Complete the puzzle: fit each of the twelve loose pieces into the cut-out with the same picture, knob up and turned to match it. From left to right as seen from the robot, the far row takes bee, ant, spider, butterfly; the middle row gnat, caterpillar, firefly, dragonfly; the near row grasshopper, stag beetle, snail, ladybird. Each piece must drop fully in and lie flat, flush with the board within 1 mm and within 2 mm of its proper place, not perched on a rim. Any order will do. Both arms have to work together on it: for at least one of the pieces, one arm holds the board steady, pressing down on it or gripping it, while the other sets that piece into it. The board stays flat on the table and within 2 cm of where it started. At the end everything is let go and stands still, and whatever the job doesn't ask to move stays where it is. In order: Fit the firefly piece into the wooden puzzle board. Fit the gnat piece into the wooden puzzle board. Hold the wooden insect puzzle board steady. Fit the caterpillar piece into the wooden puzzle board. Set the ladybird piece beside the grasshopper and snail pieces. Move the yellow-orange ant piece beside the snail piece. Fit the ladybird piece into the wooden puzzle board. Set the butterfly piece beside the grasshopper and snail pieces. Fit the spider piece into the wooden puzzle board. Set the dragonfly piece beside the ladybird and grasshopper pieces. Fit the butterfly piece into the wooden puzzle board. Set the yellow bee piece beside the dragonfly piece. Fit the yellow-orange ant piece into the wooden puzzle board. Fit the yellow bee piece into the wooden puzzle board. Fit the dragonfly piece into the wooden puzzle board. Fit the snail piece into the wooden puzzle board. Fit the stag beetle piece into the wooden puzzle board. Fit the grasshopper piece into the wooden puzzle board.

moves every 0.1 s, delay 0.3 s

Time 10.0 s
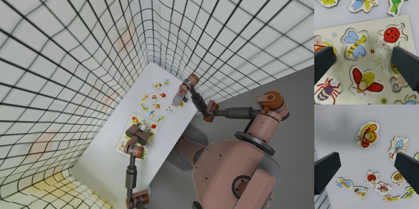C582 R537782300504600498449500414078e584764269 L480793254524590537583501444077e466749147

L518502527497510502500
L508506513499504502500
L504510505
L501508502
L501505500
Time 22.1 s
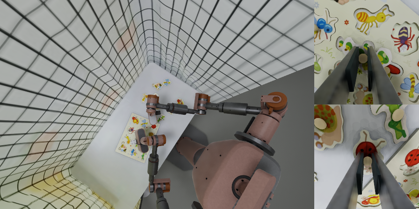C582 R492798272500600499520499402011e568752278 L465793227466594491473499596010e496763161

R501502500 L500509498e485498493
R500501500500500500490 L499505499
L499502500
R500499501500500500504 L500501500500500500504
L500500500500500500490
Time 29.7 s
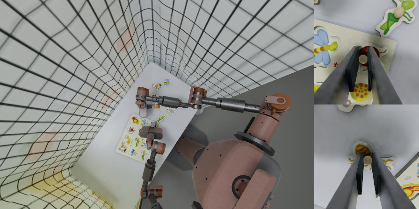C582 R477801284501600500514500401011e558738285 L494798253504594535599500488011e484761153

hold
hold
R500496500500500500540 L500500500500501500540
R500493500500499500540 L500500500500501500540
R502485501500500500540 L500500501500500500540
R504478501500501501529 L500500501500500500529
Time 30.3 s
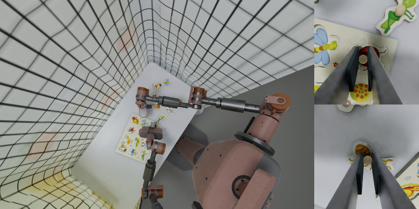C582 R477801284501600500514500401018e558738285 L494799253504594535599500488017e485762153

R516483502500504501516 L500496500500500500517
R529491504500507500500 L500493500
R547497507500511500500e531540481 L500487503
R559500509499515501500 L501482505501500500500
R565502509499517501500 L501486520504501500500e503495512
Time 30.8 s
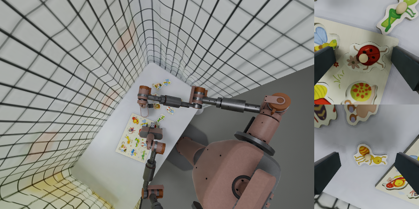C582 R482793285499600500510500401078e561742285 L494799253504594534599500488077e486762153

R566502509499518500500 L502493533506502499500
R567502508499519500500 L504497549509502498500
R567501509500519500500 L504499561511502498500
R564501508500519500500 L504499566512502498500
R560501508500518501500 L504499566512502498500e502481528
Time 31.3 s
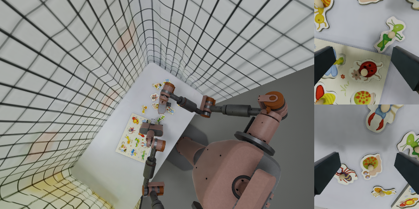C582 R513793291500600500482500402078e580761274 L495793263506591540599500486077e487759159

R545502506500514501500 L504499563511502498500e500478528
R531505504500509500500 L503498561510502498500
R516509501499504499500 L503501545508501498500
R506511501e505500487 L501503530505501500500
R501508500e502498487 L500506515
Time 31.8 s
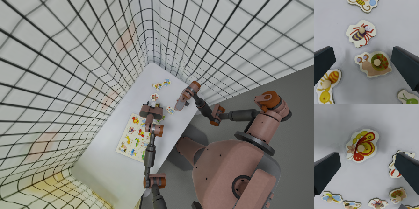C582 R542794295500600500454500411078e596770262 L496792296511580559598500482077e488751172

R501505499 L499511504
R500502500 L500508501
L500505500
L500502500
hold
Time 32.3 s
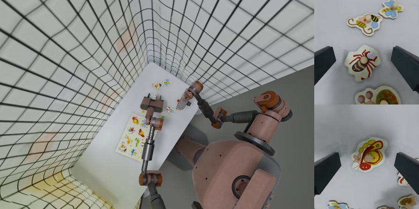C582 R545797296501600500451500413078e599771259 L497795308512576564598500481077e484742178

hold
hold
R498507500500500500460 L500508501501500500460
R496514500500500500460 L501514502501500500460
R498511500500500500460 L500512501500500500460
R500506500500500500465 L500506500499500500464
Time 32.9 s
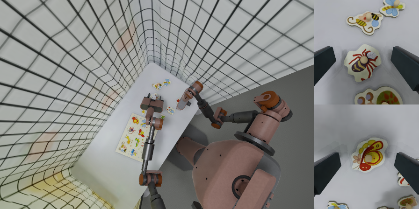C582 R544798296500600501451501413058e599771258 L497796309512575564598500481058e484742178

R500502500500500500480 L500502500500500500480
R500500500500500500495
R500497499 L499497500
R500494499 L500493500
R498488499500498500490 L499485498
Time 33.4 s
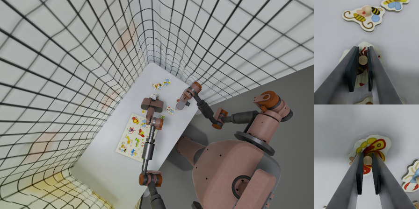C582 R544801296500600501452501412011e600771258 L497799309512575565598500481011e484742178

R495483498 L498477497
R481488493500493500490 L490481486500502500490e497510488
R468494487500488500490 L482489474500503500490e494517478
R453498481500482500490 L470495459500503499490
R442499477500477500490 L463499447500505500490
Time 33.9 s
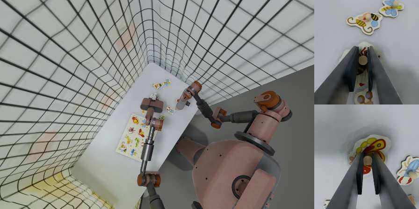C582 R542797295501600500454500411011e597770260 L497793307513576564598501480011e481742176

R438499475500476500490 L459499442500505500490
R438500474500476500490 L456502439499505500490e478515446
R441499476501478500490 L456502438499505500490e484514447
R445499478501480500490 L456500438500504499490
R461502485500485500490 L457501441500504499490
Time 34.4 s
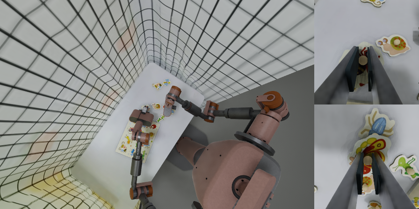C582 R515796284501600499488499401011e583763268 L480791283518576562596501471011e470748156

R476506491500491499490 L460501445500504500490
R488510496500496500490 L469503458499503500490
R496513500 L479504471
R500510500 L489506486e502504489
R500506499500501499490 L496510495e506506497
